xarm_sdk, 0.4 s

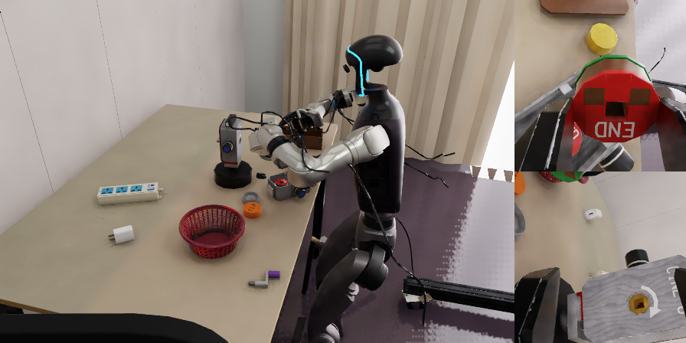R 283 -59 159, 33 93 -16, 41 1 91, 56. L 254 43 147, -13 -81 -57, -92 -11 36, 39. Camera -97 1120 756, 32 -80 -51, -93 -37 0
right.set_servo_cartesian([283.4, -58.8, 159.4, 99.8, -22.6, 156.8])
right.set_gripper_position(579)
left.set_servo_cartesian([254.0, 43.4, 147.2, 147.7, -47.2, -58.1])
left.set_gripper_position(404)

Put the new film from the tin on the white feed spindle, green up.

right.set_servo_cartesian([254.2, -52.1, 169.8, 91.4, -9.3, 169.6])
right.set_gripper_position(575)
left.set_servo_cartesian([243.3, 29.3, 172.6, 121.2, -59.0, -32.8])
left.set_gripper_position(0)
